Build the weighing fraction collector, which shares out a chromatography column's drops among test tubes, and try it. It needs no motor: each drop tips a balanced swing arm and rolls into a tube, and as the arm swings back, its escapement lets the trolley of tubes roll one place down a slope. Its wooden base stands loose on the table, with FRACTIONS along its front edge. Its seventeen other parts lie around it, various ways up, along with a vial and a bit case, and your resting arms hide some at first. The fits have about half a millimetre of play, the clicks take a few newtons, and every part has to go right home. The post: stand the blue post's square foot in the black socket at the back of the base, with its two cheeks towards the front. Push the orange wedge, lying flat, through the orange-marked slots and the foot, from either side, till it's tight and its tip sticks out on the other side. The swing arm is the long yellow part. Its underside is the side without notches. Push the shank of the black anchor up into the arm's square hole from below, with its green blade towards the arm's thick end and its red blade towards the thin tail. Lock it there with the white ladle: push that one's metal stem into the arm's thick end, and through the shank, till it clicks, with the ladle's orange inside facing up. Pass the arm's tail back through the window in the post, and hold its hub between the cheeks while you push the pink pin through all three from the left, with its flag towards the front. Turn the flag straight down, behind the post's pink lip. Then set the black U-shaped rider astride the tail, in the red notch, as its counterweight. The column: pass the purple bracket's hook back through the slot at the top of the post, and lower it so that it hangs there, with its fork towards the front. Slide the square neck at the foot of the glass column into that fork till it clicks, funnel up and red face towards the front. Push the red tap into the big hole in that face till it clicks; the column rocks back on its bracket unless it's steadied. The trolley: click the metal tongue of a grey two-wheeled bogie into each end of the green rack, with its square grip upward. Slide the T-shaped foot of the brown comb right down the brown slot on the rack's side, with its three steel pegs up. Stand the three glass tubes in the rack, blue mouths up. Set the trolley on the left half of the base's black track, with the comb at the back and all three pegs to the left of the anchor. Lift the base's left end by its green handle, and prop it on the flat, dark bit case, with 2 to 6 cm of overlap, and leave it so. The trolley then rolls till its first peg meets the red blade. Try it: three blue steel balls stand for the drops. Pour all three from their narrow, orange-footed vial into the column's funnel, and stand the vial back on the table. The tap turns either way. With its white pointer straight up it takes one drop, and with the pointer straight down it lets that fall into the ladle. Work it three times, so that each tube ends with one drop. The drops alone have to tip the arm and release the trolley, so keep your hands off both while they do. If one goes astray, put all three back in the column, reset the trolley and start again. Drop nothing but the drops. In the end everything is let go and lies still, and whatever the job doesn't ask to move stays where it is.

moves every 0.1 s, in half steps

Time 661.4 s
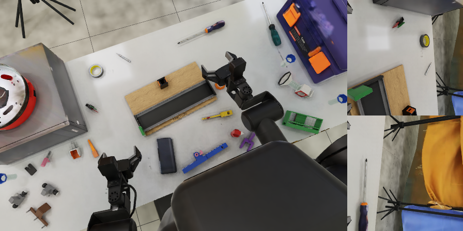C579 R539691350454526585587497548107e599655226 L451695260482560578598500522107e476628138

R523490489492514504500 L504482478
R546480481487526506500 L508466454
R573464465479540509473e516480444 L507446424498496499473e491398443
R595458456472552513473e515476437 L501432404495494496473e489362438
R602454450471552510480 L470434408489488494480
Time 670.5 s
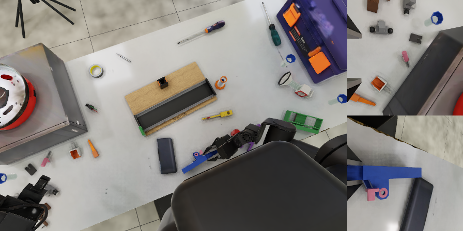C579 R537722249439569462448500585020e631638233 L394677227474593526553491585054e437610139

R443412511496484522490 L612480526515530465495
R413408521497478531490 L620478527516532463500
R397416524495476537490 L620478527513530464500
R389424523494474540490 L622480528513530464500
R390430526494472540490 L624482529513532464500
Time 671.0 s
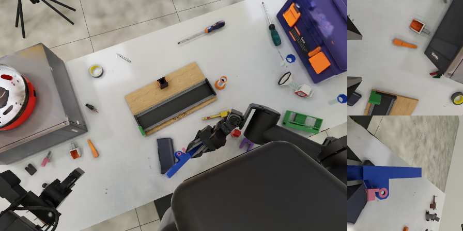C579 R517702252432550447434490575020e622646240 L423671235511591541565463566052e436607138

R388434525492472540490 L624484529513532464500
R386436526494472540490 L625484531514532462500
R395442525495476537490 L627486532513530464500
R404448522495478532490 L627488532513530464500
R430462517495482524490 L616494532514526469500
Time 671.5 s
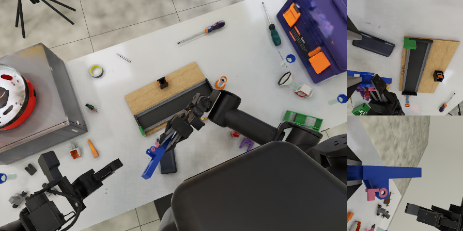C579 R491687257435522427425470559020e594657254 L456667243551574543562434541052e429610145

R448472513498488518490e440498548 L602502531512522474500
R476488506499494508490e478492537 L576506524506516483500e467508537
R493498502 L551512517503510491500e473502528
L528508506501504496500
L511502500
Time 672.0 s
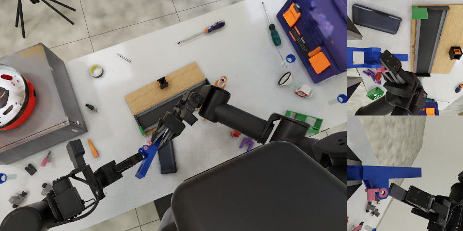C579 R484684259437516424424465555020e586656261 L472669249565564540557423530052e423613152

hold
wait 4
L509508505
L516516510
L522522510
L527524514
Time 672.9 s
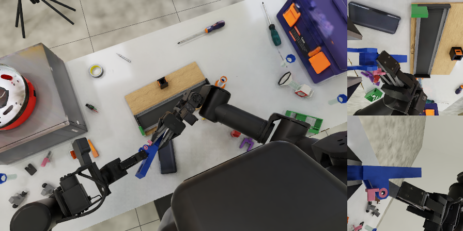C579 R484684259437516424424465555020e586656261 L475672251565565540557424530052e422614154

L527522514
L522520510
L518518509
L512512507
L509510505
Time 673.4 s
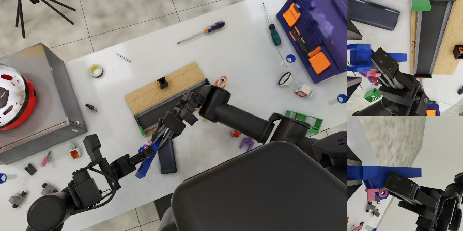C579 R484684259437516424424465555020e586656261 L480677253565564540557423530052e421617158

L506510507
L507510505
L507510505
L505508504
L503506503
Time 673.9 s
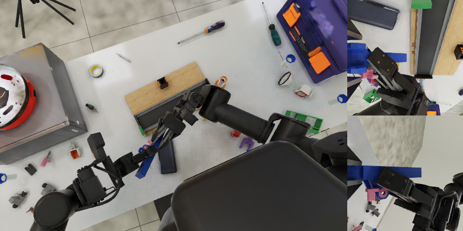C579 R484684259437516424424465555020e586656261 L482679255565564540557423530052e421619159

L503506503
L501504503497500501460
L499502502497500501460
L499502502500500500460
L500500500500500500465
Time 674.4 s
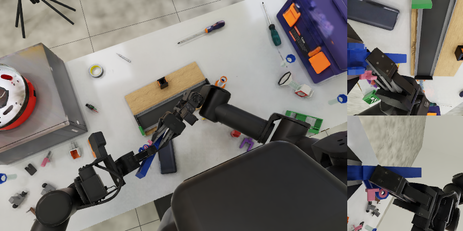C579 R484684259437516424424465555020e586656261 L483680255565565539557424531036e420620160

L500500500500500500465
L498500499500500500465
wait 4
R500500500500500500517
R500500500500500500517
R500500500500500500514
hold
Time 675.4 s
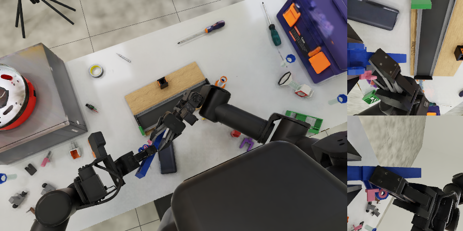C579 R484683259437516424424465555035e586656261 L483679255565565540557424531036e420620160

hold
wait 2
R509498510
R516496521
R525496537
R531494543
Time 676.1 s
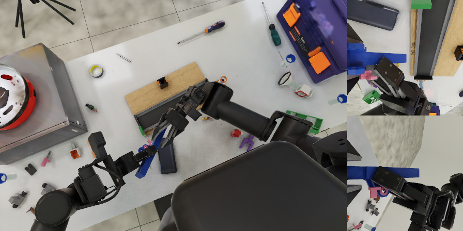C579 R487682262438515423424465555035e587655263 L483679255565565540557424531036e420620160

R544496555499508497500e540486525
R554494562500514496500e552484521
R573498569495532490525
R581498577490550486525
R591506570487556483516 L503496516515500506490
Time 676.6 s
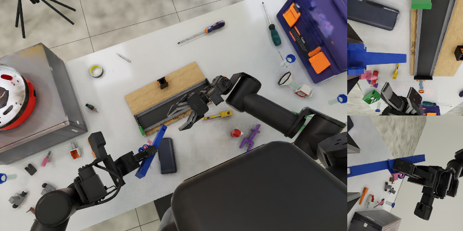C579 R503680281419517443441473576058e608650262 L482680256564565541558424529036e421621160

R587502566487556484500 L505490532528502510490
R585506559487556484500 L509478550544504514490
R583506558487556483500 L506476564556504521490
R582506554487556483500 L509474567559506520490
R581504553487556483500 L513474564557510519490
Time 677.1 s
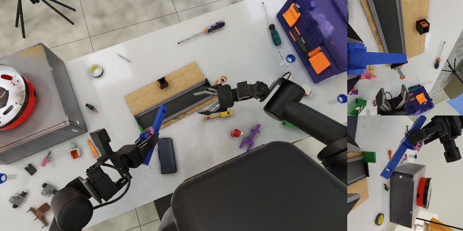C579 R521680297404524485482487598059e631638250 L483677268557554561570429496036e430628156

R579506551487554483500 L513478564558516521490
R579506551487554484500 L514480561556520521490
R579506551487556484500 L511488557551524523490
R578506548487556483500 L511492557550526525490
R576504547487554483500 L509494557548532526490
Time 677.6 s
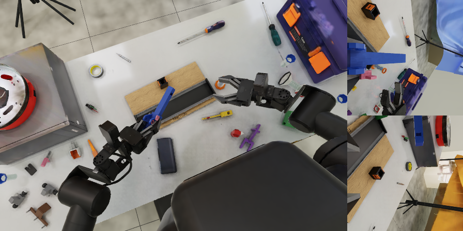C579 R541681313413538532534498594059e643625238 L486673283562533572578460451035e432635162

R576502549487554484500 L510498553543536529490
R568502546490552488500 L506498553540536532490
R561500542492546488500 L504498553539538533490
R544500531493534491500 L504496553536540537490
R530496524496524494500 L505496551533538538490
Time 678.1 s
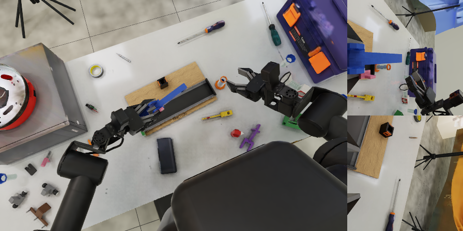C579 R557682325439551560570500571059e643623230 L488675294576531557558504419035e428641180

R515498512497512497500 L505494551532540540490
R504496506 L505496549528540540490
L505492549527538542490
L506492547526540544490
L504492546524538545490
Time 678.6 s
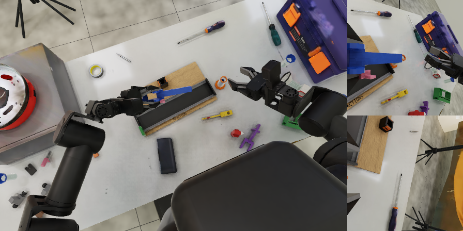C579 R559682326443553563574500567059e643623229 L489676306577554535511543410034e424641204

L504492546523534547490
L507492545522534551490
L508490543519532552490
L508488543519530552490
L506490541519530554490
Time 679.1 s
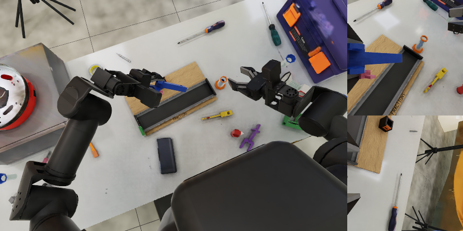C579 R559682326443553563574500567059e643623229 L489676315556579527467551420034e424637222

L507490539518526556490
L507490539518524556490e525482567
L510490538517524557490
L510492538517522557490
L510496538517522557490
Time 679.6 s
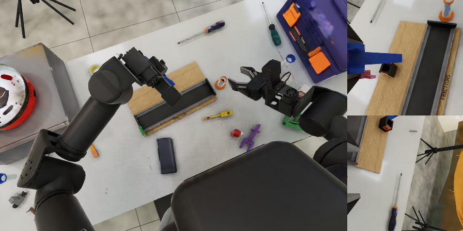C579 R559682326443553563574500567059e643623229 L489676324514594532428532438034e430632239

L508502537517522557490
L507514532515520552490
L507526528512518549490
L506536519507512532490
L507540511505508517490
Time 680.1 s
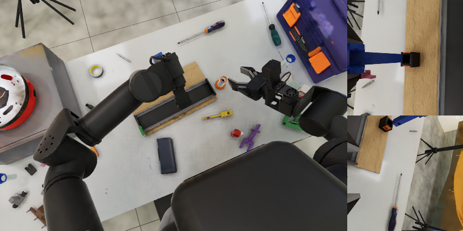C579 R559682326443553563574500567059e643623229 L489682332478587544412502453034e439629250

L500524504502504507490
L504506500
L504498501
L504498501
L504498501
L504498501
L504498501
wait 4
L501500498496500499490
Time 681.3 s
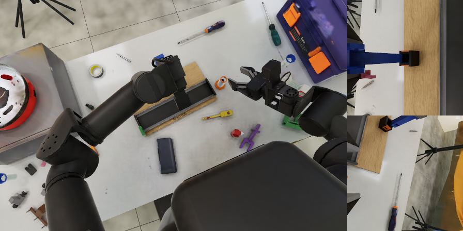C579 R559682326443553563574500567059e643623229 L490685332477587544411500454034e440630251

L501500496491500497490
L501498496491498497490
L501498498491498495490
L501502498495500496490
L497502501
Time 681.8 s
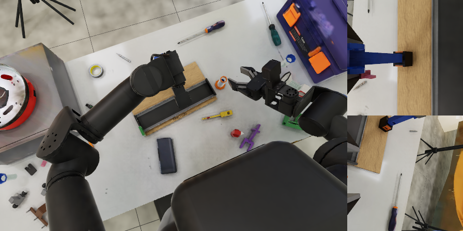C579 R559682326443553563574500567059e643623229 L491685331480590538411500454034e441629252

L498504499e494490504
L498506499e493488506
L496504500
L496504500
L496506500
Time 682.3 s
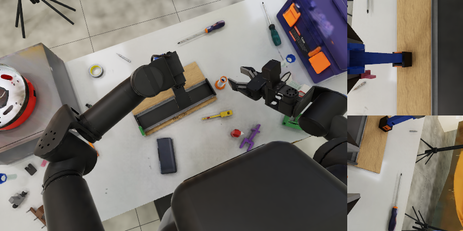C579 R559682326443553563574500567059e643623229 L491686331481590538411500454034e440627252

L496506500
L498506499
L498508499
L498510499
L501514498
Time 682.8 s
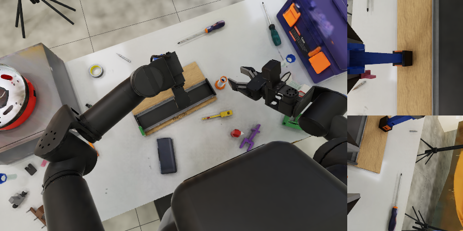C579 R559682326443553563574500567059e643623229 L490687331480590538411500454034e440627252

L501516496
L501512496e499494504
L501512498e498492506
L501512498
L501514498
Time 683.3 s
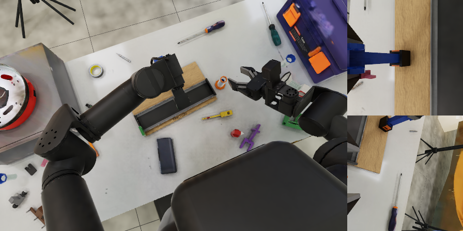C579 R559682326443553563574500567059e643623229 L490690331480590538411500454034e440627253

L503510497
L503512499
L501514498
L501516498
L501510498
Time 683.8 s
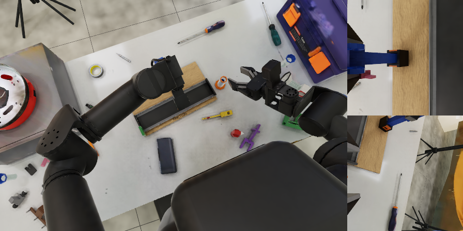C579 R559682326443553563574500567059e643623229 L490692331480590538411500454034e441628253

L503510497
L503514499
L501516498
L501510498
L501508498
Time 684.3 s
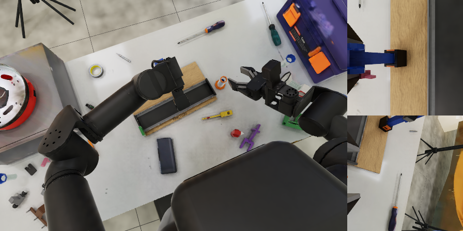C579 R559682326443553563574500567059e643623229 L490694331480590538411500454034e441628252

L501508498
L503508497
L503508499
L501508498
L501508498
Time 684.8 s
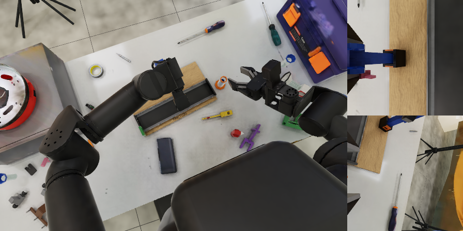C579 R559682326443553563574500567059e643623229 L490695331480590538411500454034e441628252

L501508498
L501506496
L500500500
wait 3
L500502500500500500517
L500502500500500500517
L500500500500500500515
L499500497500500500505
hold
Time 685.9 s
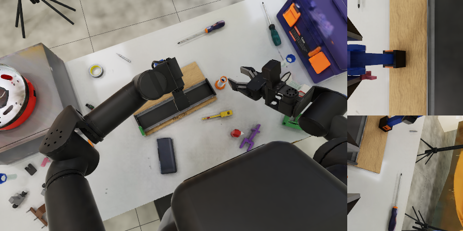C579 R559682326443553563574500567059e643623229 L490695332480590538411500454050e441628252

hold
hold
L502490494
L503478491
L507462486
L509452482
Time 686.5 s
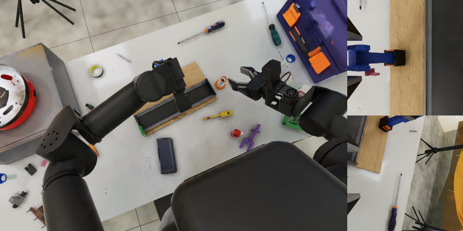C579 R559682326443553563574500567059e643623229 L491692329480590538411500454050e440628252

L511448481
L511448481
L500444466497494480484
L491442450494488457484
L471468451492484446489
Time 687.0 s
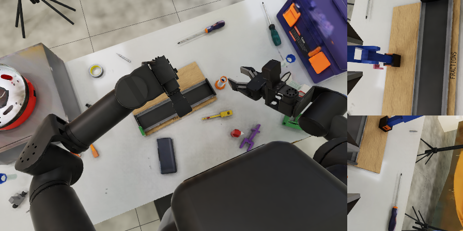C579 R559682326443553563574500567059e643623229 L492677319498594534415517449037e430627244

L467494456489484443500e429504414
L458510459489482443500
L459514461489482443500
L458520459488480445500
L456520463488476445500
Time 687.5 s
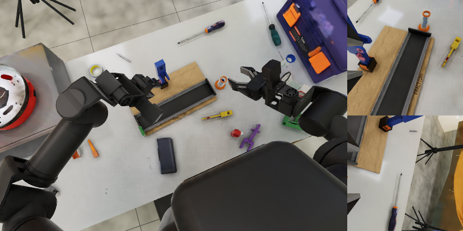C579 R559682326443553563574500567059e643623229 L485678310540587529440549437036e416627223

L454522457488474446500
L452524457489472449500
L455524454489470449500
L456524452486468450500
L455526449486466452500
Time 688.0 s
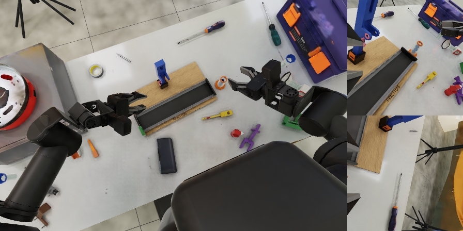C579 R559682326443553563574500567059e643623229 L474681299572558539494561421036e410625202

L455526449487462455500
L456528445486460457500
L459526444484458458500
L458526442483456460500
L458526440482456461500
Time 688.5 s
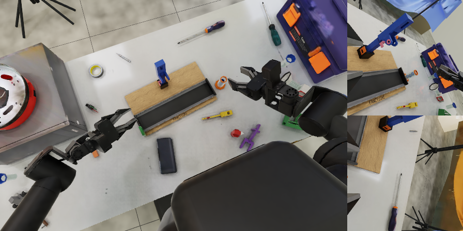C579 R559682326443553563574500567059e643623229 L463684289571535561543547423036e409622188

L459528438481454465500
L459530438479452469500e502478448
L462528435479452471500e501474451
L461524437478452473500
L460526434475450476500
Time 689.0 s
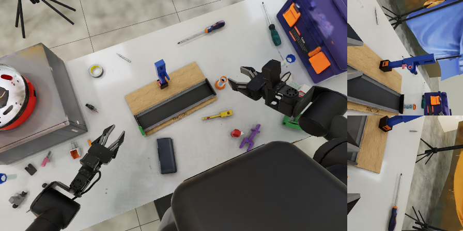C579 R559682326443553563574500567059e643623229 L449690274542530586587514453036e409614176

L463528433473450480500
L464532431472450483500
L459534432471450485500
L460538430468450488500
L458540429467450492500
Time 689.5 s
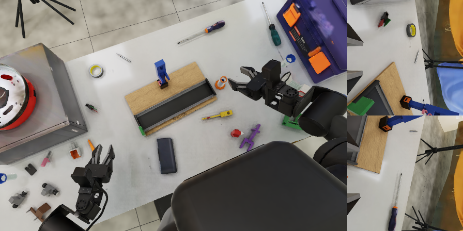C579 R559682326443553563574500567059e643623229 L435698258502549587600496500036e407605172

L460540430467450492500
L460542430464450493500
L464538436468456495500
L466532443472462496500
L475526457477472498500
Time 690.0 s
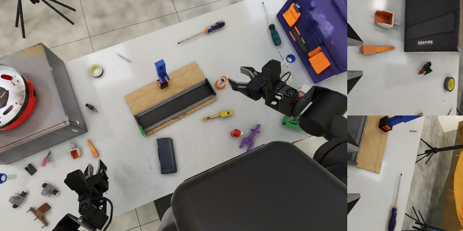C579 R559682326443553563574500567059e643623229 L424708242472572564591498542036e406602172

L484518473485482499500
L494510487492490499500
hold
hold
hold
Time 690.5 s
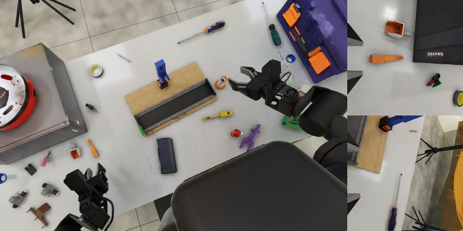C579 R559682326443553563574500567059e643623229 L422709239468575558588500548036e406602172

hold
L494510511
L489522519
L485532531
L483538534502502501500
L481536534
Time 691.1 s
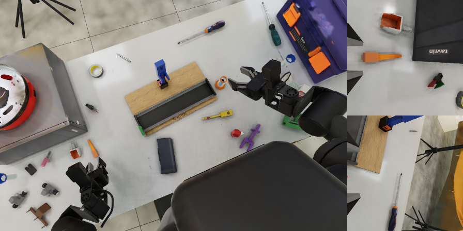C579 R559682326443553563574500567059e643623229 L420716244469575558588500547036e408608171

L481532527
L485526524
L489516517
L491512512
L494514511
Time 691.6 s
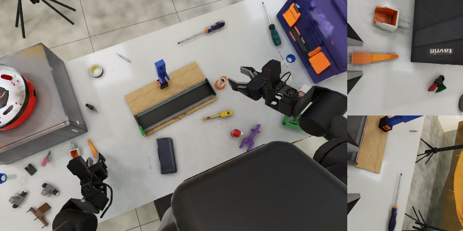C579 R559682326443553563574500567059e643623229 L417722250469575558588500547036e411614172

L494512511
L494510511
L493510508
L496508505
L496506505
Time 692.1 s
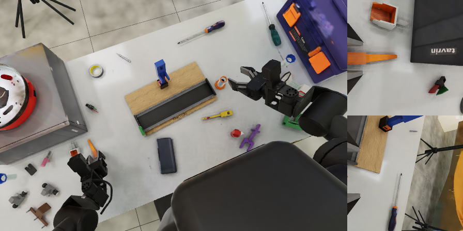C579 R559682326443553563574500567059e643623229 L416725252469575558588500547036e412617172

L495508507
L496506505
L499502502500500500465
L500500500500500500465
L500500500500500500478
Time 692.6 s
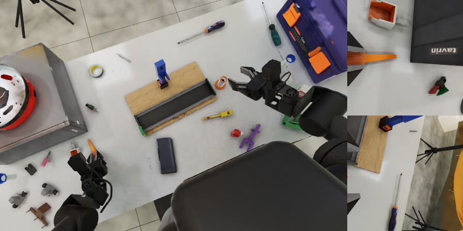C579 R559682326443553563574500567059e643623229 L416725252469575558588500547018e412618172

L500500500500500500483
L500500500500500500483
L500500500500500500483
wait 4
R481516512497496497460 L500488500
R461532526494492493460 L500474500
R435548544492488488460 L519454530502522501490
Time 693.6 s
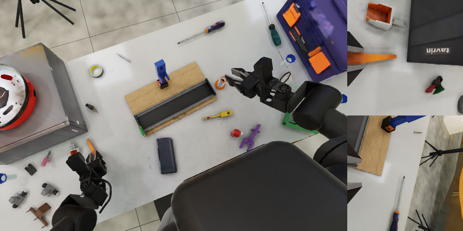C579 R554687329443558558571500570023e640628237 L417722253471575559590500544018e411615173

R418560555490484486471 L541440562503544499490
R408562560490482488484 L550454589504558500490
R409564562490482488500 L555476599504564501490
R410568560490484488500 L555492599504562501490
R412570559490484488500 L551494604506562500490
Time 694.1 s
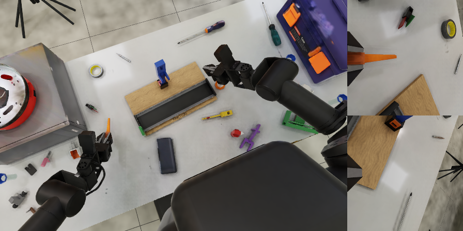C579 R533706343444571543560499580000e622641262 L433716275508574567599498490018e408615180

R423572548491486490500 L552500602506562500490
R434570542493488491500 L551502604506560500490
R457558525494494493500 L558504602504560500490
R476542514497496497500 L559504605504562501490
R490526505 L563506606504562501490
